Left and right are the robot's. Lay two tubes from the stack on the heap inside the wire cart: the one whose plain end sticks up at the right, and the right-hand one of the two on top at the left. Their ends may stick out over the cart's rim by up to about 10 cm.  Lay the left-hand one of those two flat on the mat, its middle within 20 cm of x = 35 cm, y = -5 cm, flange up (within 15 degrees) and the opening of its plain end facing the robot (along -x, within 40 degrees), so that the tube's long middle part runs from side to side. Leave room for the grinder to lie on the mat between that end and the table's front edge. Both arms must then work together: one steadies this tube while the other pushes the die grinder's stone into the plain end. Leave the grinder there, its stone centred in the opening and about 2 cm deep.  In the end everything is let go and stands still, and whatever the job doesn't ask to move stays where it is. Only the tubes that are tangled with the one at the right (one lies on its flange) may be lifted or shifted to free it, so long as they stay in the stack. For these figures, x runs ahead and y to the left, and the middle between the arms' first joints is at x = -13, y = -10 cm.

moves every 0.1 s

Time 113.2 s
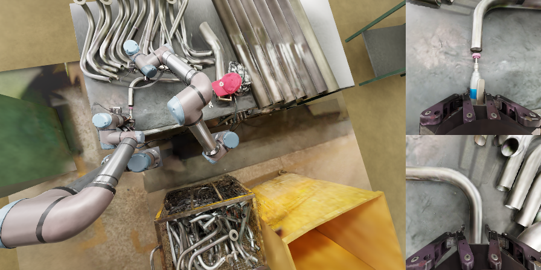C582 R421740379500600500496500600052 L389743293499599517600500506033

R501506500 L500501503
R501505500 L500501503
R501504500 L500501503
R501504500 L500501503
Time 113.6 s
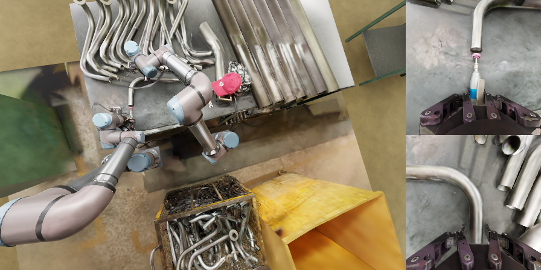C582 R421741379500600500496500600052 L389743294499599517600500506033

R501504500 L500501503
R501504500 L500501503
R500504500 L500501503
R500504500 L500501503
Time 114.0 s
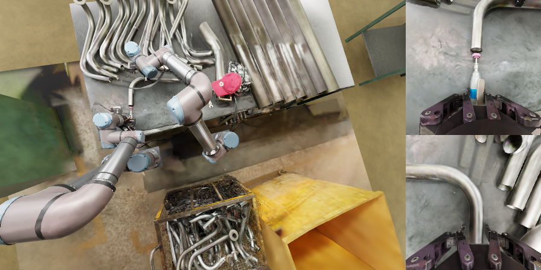C582 R421742379500600500496500600052 L389744294499599517600500506033

R500504500 L500500503
R500504500 L500500502
R501503500
R501502500500499500460
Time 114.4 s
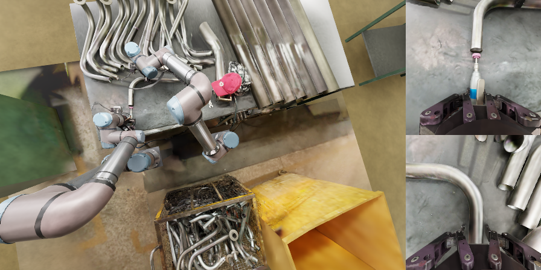C582 R421743379500600500496500600052 L389744294499599517600500506033

R501501500500499500460
R501501500500499500460
hold
R500500500500500500460
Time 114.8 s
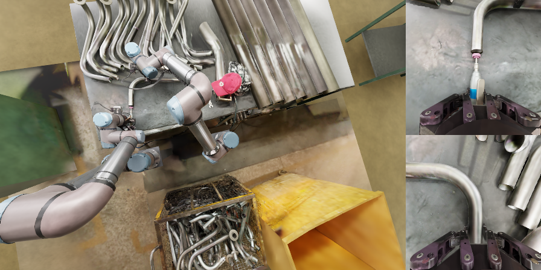C582 R421743380500600500495500600038 L389744295499599517600500506033

R501499499500500500461
R501499499500500500461
R501499499500500500461
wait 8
L501500501
L502500502
L501500504
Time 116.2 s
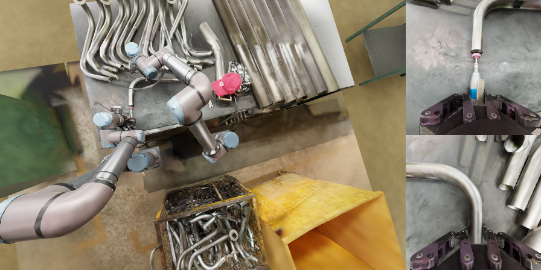C582 R421743379500600500495500600038 L389744295499599517600500506033

L501500506
L500500508
L500500509
L500500509
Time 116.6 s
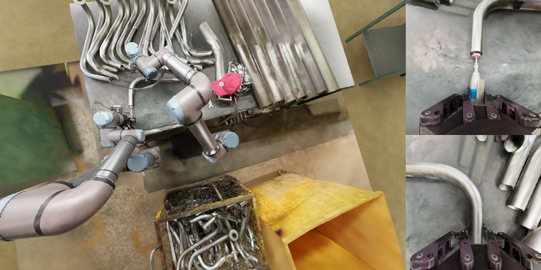C582 R421743379500600500495500600038 L389744296499599517600500506033

L500500509
L500500507
L500500507
L500500506
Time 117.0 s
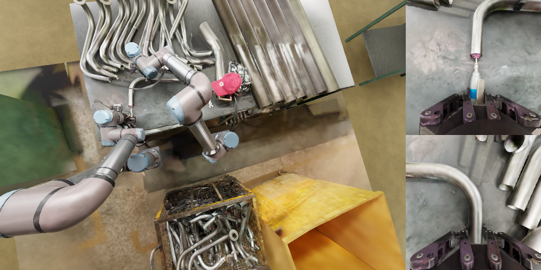C582 R421743379500600500495500600038 L389744298499599517600500506033

L500500506
L500500506
L500499506
L500499505
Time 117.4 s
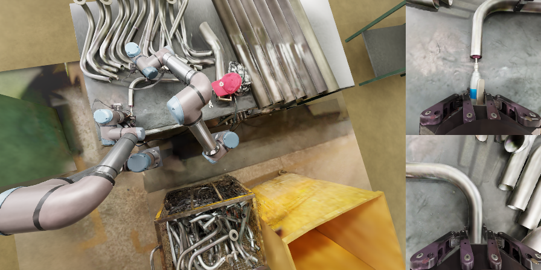C582 R421743379500600500495500600038 L389744299499599517600500506033

L500499505
L500500504
L500500504
L500500504
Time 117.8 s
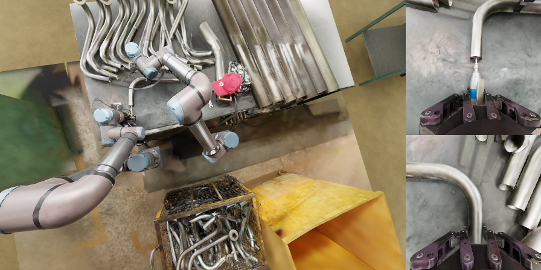C582 R421743379500600500495500600038 L389744300499599517600500506033

L501500505
L501500505
L501500505
L501500505
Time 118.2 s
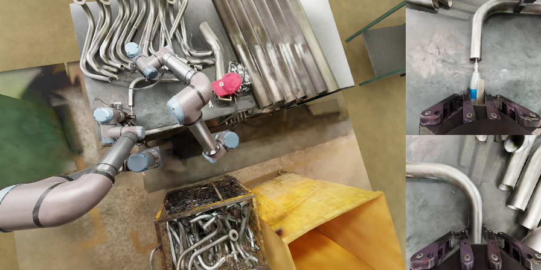C582 R421743379500600500495500600038 L389744301499599517600500506033

L500500504
L500500503
L500500503
hold
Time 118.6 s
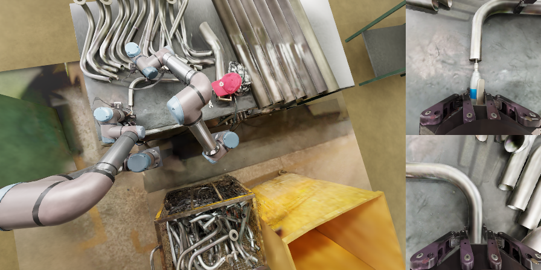C582 R421743379500600500495500600038 L389744301499599517600500506033

hold
hold
hold
hold
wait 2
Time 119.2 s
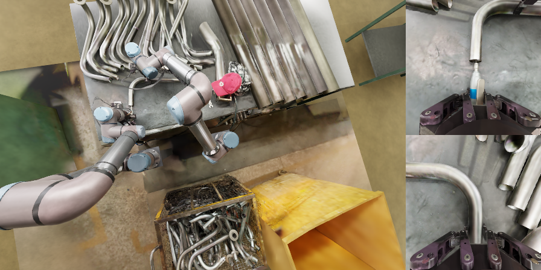C582 R421743379500600500495500600038 L389744302499599517600500506033

R501499499500500500521 L500499499500500500528
R501499499500500500521 L500499499500500500528
R501498499500500500521 L500499499500500500528
R501498499500500500521 L500499499500500500528
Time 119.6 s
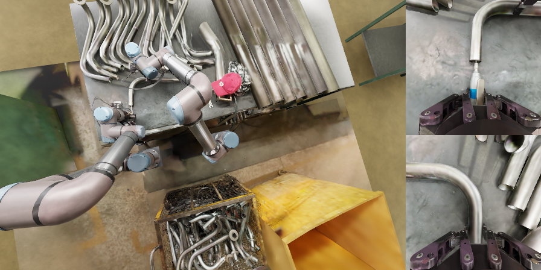C582 R421744379500600500495500600045 L389743302499599517600500506042

R501493499499500500521 L500494498500500500526
R500486500500500500507 L500489497500500500509
R500476500 L500480496
R499467501 L500472495
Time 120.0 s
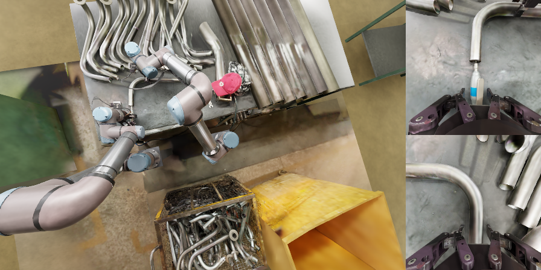C582 R421742379500600500495500600059 L389741301499599517600500506061

R499452501 L500457494
R499439501 L501443494
R499428501 L500432495
R499422501 L500425496
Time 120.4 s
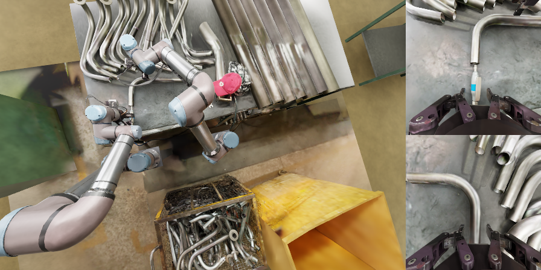C582 R421731379500600500495500600059 L389731300499599517600500506060

R499438500 L500441497
R500456500 L500459498
R500473500 L500477498
R500485500 L500489499
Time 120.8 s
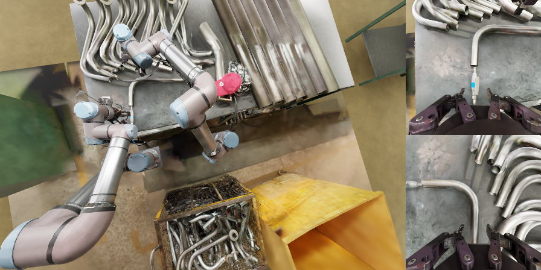C582 R421718379500600500495500600059 L389717300499599517600500506060

R500491500 L500495500
R499494500 L500498500
R499495500
R499497500
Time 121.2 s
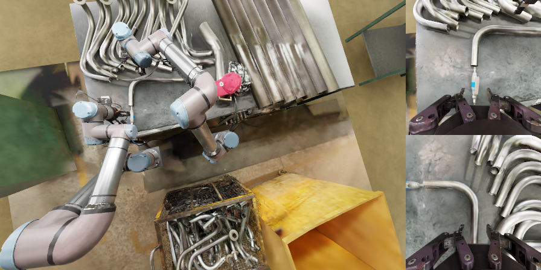C582 R421716379500600500495500600059 L389716300499599517600500506060

hold
hold
hold
hold
